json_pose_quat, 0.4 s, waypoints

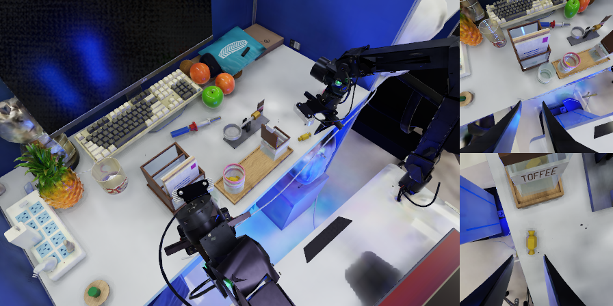R 314 -204 51, 4 34 -94, 99 -15 -1, 41. L 225 278 187, 62 -16 -77, -24 -97 0, 31. Camera 18 368 766, 44 -35 -83, -62 -78 0
{"right": {"position": [0.314, -0.204, 0.051], "rotation": [0.118, -0.749, -0.639, -0.130], "gripper": 0.041}, "left": {"position": [0.225, 0.278, 0.187], "rotation": [0.042, 0.934, -0.115, 0.336], "gripper": 0.031}}

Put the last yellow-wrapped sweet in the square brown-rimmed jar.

{"right": {"position": [0.318, -0.191, 0.015], "rotation": [0.114, -0.752, -0.636, -0.131], "gripper": 0.042}, "left": {"gripper": 0.032}}
